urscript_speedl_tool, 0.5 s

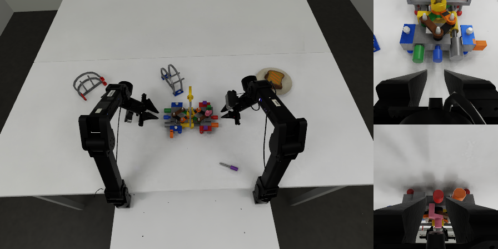R 153 852 529, -63 78 2, -3 1 -100, 30. L -162 859 533, 74 68 0, 0 0 -100, 30. Camera 908, -2 87 49, 100 2 0

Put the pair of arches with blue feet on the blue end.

speedl(in_tool([0.000, -0.001, -0.002, 0.00, 0.00, 0.00]), a=5) # right
rq_move(170) # right
speedl(in_tool([-0.001, 0.000, 0.000, 0.01, -0.01, 0.00]), a=5) # left
rq_move(169) # left
